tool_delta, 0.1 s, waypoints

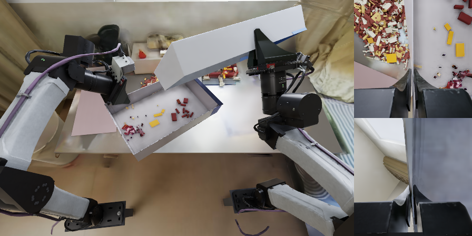R 189 250 355, -16 -63 76, -32 76 56, 4. L -182 483 339, 61 73 30, 55 -11 -83, 4. Camera 719, -1 88 48, 100 1 0

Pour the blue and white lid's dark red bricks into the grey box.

R500488493509498504496 L503501501498502500496
